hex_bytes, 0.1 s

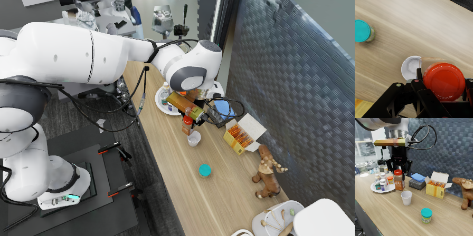R 47 702 402, -14 97 -18, -77 1 64, 45. Camera 873, 0 85 52, 100 0 0

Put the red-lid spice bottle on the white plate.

78887B7BE8127FC7F3F2E
